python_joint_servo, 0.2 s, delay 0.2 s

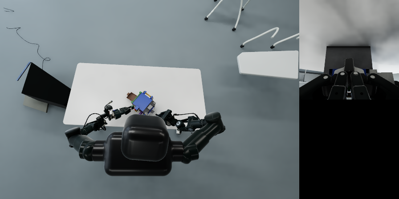R joints 56 -41 -26 108 -113 -8 -23, 276 -113 68, 42 57 -71, -80 60 0, 3. L joints -18 26 -22 -67 85 4 -36, 333 97 78, 49 -82 -30, -39 -51 77, 29. Camera 10 -45 1283, 31 0 -95, 2 -100 1
right.servo_j([0.980, -0.716, -0.453, 1.891, -1.977, -0.134, -0.407])
right.gripper.move(0.003)
left.servo_j([-0.311, 0.454, -0.392, -1.168, 1.486, 0.075, -0.630])
left.gripper.move(0.029)

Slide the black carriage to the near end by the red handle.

left.servo_j([-0.317, 0.454, -0.392, -1.166, 1.486, 0.065, -0.632])
left.gripper.move(0.004)
